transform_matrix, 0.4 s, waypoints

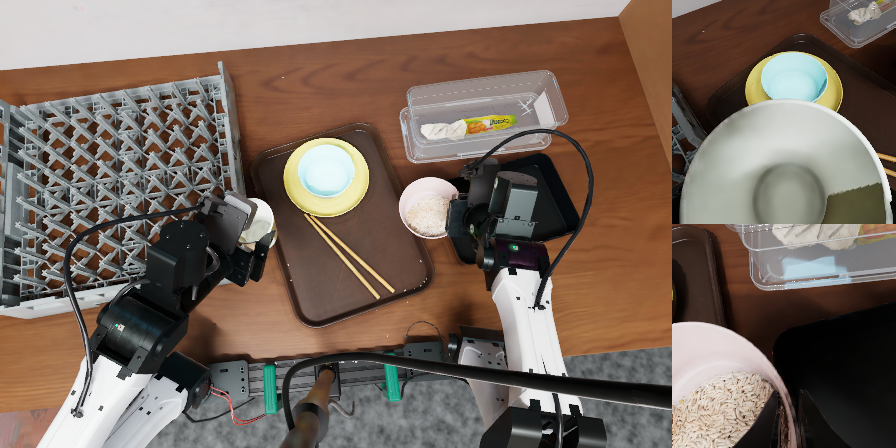R 283 -276 128, 66 9 -75, 0 -99 -12, 8. L 235 97 236, 66 -44 -61, -55 -84 0, 74. Camera 20 -27 906, 29 -2 -96, -10 -100 -1
right matrix: 0.752 -0.005 0.659 0.283 -0.083 -0.993 0.087 -0.276 0.654 -0.120 -0.747 0.128; gripper: 0.008
left matrix: 0.507 -0.550 0.664 0.235 -0.334 -0.835 -0.437 0.097 0.795 0.000 -0.607 0.236; gripper: 0.074

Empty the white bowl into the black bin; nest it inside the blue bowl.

right matrix: 0.745 0.035 0.666 0.291 0.030 -0.999 0.019 -0.332 0.667 0.005 -0.745 0.151; gripper: 0.000
left matrix: 0.505 -0.550 0.665 0.235 -0.333 -0.835 -0.437 0.097 0.796 -0.001 -0.605 0.236; gripper: 0.034
